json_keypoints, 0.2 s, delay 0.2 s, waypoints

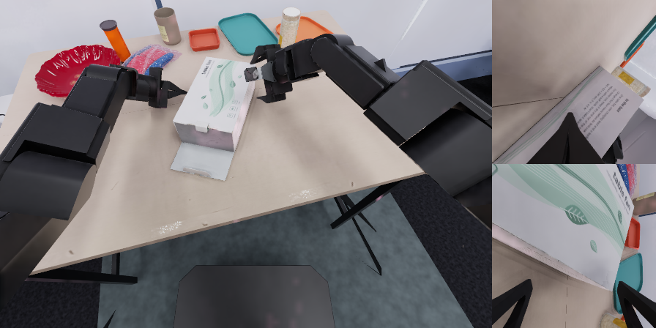R 715 -5 84, 47 58 -67, 71 21 67, 88. L 720 211 37, 39 -74 -55, 70 -15 70, 0. Base. Camera 216 24 491, 50 1 -87, 0 -100 -1
{"right": {"points": [658.9, -74.2, 164.0, 676.8, -16.4, 47.2, 753.3, 6.2, 120.0]}, "left": {"points": [672.5, 299.0, 102.6, 726.8, 209.1, 43.7, 712.9, 212.1, 29.6]}, "base": [0.0, 0.0, 0.000]}

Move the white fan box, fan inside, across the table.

{"right": {"points": [659.1, -74.8, 164.0, 677.2, -17.2, 47.2, 753.4, 5.3, 119.6]}, "left": {"points": [676.1, 291.8, 106.1, 730.4, 202.0, 47.0, 716.5, 205.1, 32.9]}}
